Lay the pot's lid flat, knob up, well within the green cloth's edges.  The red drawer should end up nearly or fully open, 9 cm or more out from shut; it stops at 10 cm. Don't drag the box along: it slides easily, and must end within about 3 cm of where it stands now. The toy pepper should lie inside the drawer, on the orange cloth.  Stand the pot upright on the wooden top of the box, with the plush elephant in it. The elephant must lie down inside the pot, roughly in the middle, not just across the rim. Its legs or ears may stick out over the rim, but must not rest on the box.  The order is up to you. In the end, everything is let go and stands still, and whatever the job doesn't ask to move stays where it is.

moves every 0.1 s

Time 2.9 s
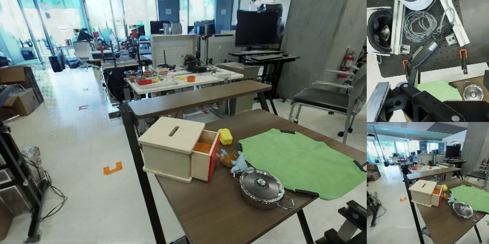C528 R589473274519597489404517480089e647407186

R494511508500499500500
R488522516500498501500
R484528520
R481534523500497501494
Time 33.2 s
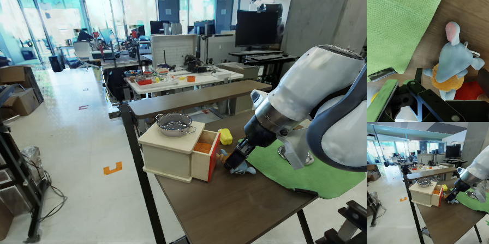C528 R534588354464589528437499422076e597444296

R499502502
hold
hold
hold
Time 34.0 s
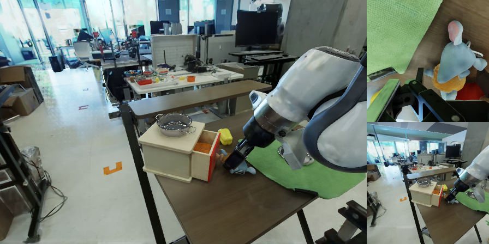C528 R534589355464589528438500422068e597445296

R501499498500500499460
R500499497500500500460
R500498497500500500460
R501498498500500500460
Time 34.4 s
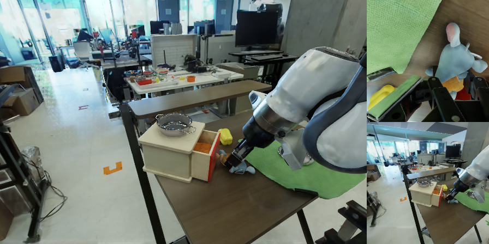C528 R533589355464589528438500421035e596445295

R507485490500500500465
R513472482500500500466
R519455475500500500466
R523442470500500499466
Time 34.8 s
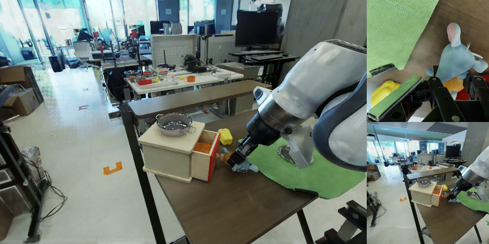C528 R534586353464589529438500421034e597442294

R520427470497501497490
R515416472495502495490
R512435476494502494490
R500435485492502493490
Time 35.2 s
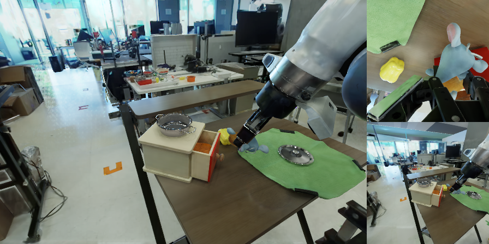C528 R536567349465589529438501422034e603424286

R489437493491502492490
R473438505490503492490
R462439516491503491490
R471458515494503494490
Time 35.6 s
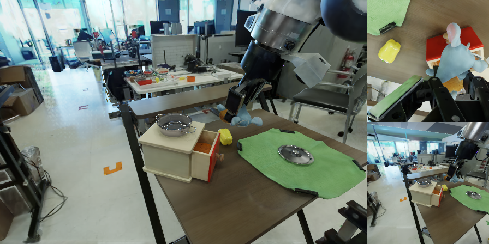C528 R527547349473594521437500422034e609414278

R483477510496503496490
R497494504497502498490
R503502501497502498490
R503503500497502498490
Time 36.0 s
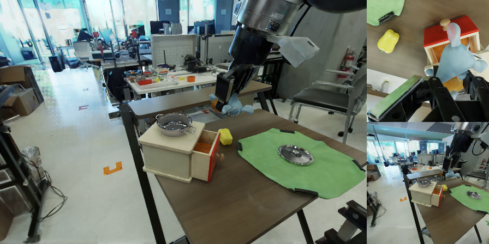C528 R524543351475595520437500423034e609413277

R503502501498502498490
R501500502
R500500502
hold
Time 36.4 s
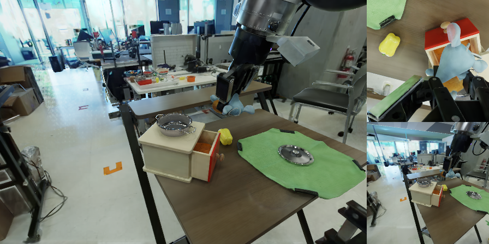C528 R525543351476595519435499424034e609414277

hold
hold
hold
hold
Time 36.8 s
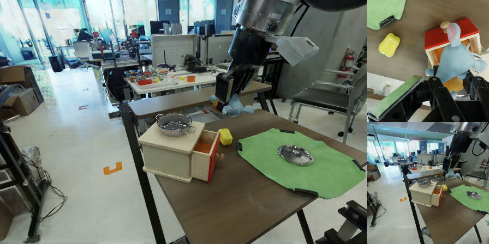C528 R525543351476595519435499424034e609414278

hold
hold
R487490502498500499490
R474481504497501497490
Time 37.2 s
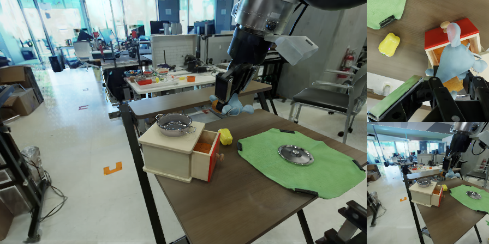C528 R524542351477596519435500424034e608414278

R462477507496502495490
R454479510495502494490
R451484511495502494490
R450498514494503494490
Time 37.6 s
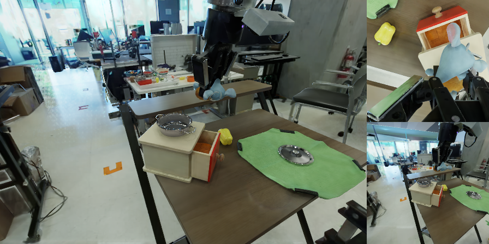C528 R513534353484598515434501425034e604417278

R450511517493503494490
R450521521493503493490
R458522520494502494490
R463531518495502494490
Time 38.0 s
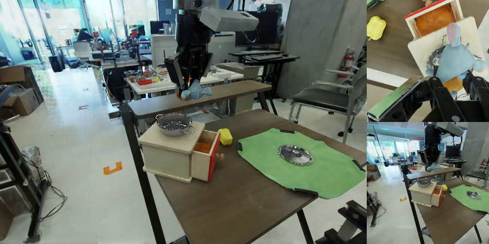C528 R502537357492599508432500427034e595428284

R468537515496502494490
R471540513496501494490
R473538511497501495490
R478527509499500497490
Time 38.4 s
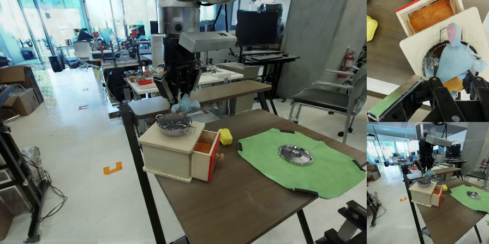C528 R496548360497600503430500429033e587441288

R483522506500500498490
R489518502500499498490
R492516500500499497490
R493514498
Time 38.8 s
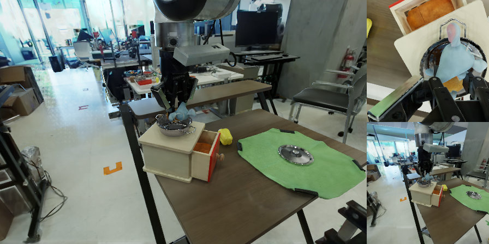C528 R495554361499600502429500429033e585448289

R493513498
R493512497501499498490
R494511497
R494510497501499498490
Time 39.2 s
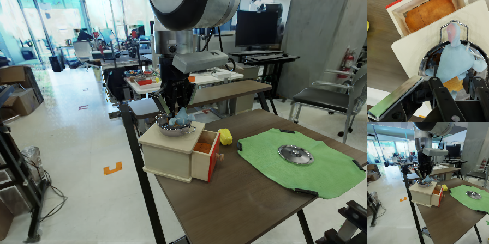C528 R495557361500600501429500430033e584451289

R494510497
R494507497
R494505497
R494503497
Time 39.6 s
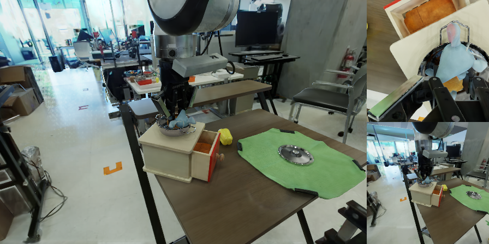C528 R494559360500600501429500430033e583452289

R494502497
R494502497
R494502497
R495501498
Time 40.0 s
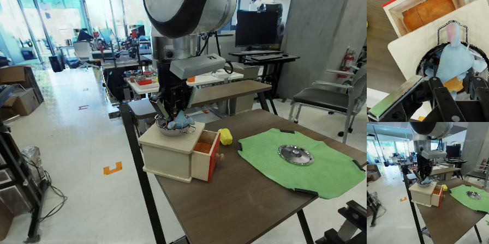C528 R493559360501600502430503429033e582453288

R498501499
hold
hold
hold
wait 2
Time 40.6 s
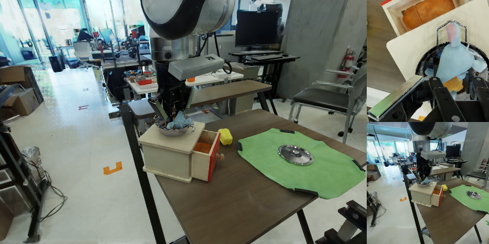C528 R493559360502600503430503429033e581453288

hold
hold
hold
hold
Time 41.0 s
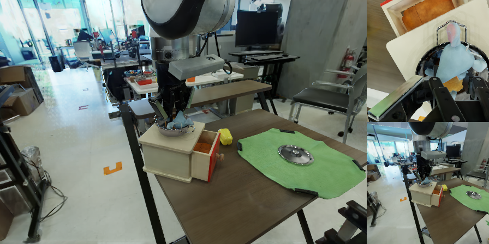C528 R493559360501600502429503429033e581453288

hold
hold
R500500499499499500514
R500500499499499500512
R500500499499499500512
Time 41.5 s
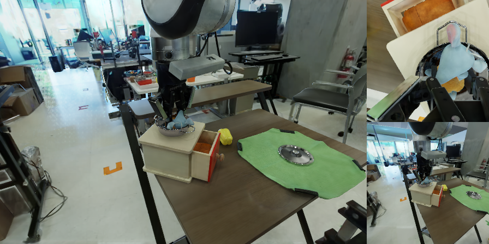C528 R493560360501600502430502429042e581453288

R499499499499500500506
R497488502
R495476504
R496461505501497502500
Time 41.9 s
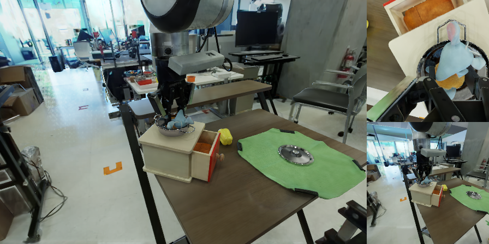C528 R493556361501600501430502429045e582452288

R499451504503494505500
R515451496505491508500
R520463491504492506500
R537469482506490508500
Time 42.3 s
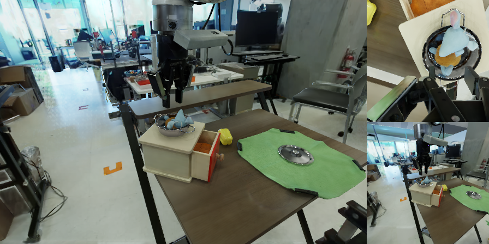C528 R493544363494600505435500424045e587443288

R546482475506490508500
R554490470506489509500
R553495469505491507500
R554500468505492506500
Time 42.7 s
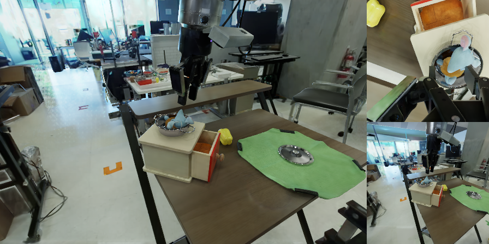C528 R502542361485599508442498418045e596431287

R553503468505493506500
R545503470505494505500
R545506470505494506500
R545508470505493506500
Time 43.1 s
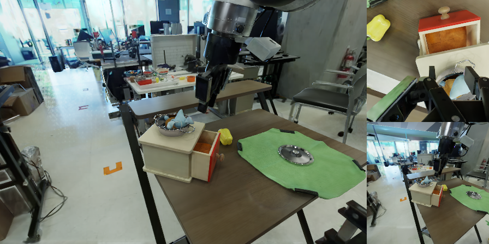C528 R515546355479597510449497414045e606422285

R544510471506493507500
R542516472506492508500
R537520474506492508500
R532520476506492508500
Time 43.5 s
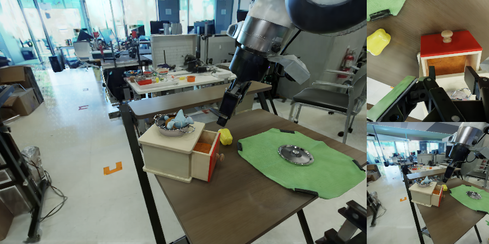C528 R526553350471595511456497410045e612420286

R525517479506493507500
R515515484505494506500
R507514487505494505500
R502512490504495505500
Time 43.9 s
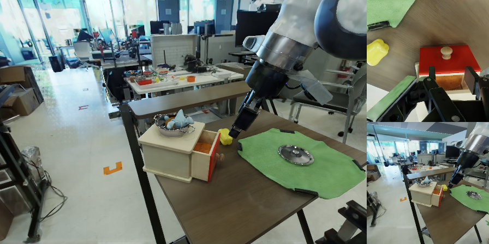C528 R531559347467593512460498408045e615421288

R500511492504496505500
R501509494504496504500
R501508495504496504500
R502508495504497504500
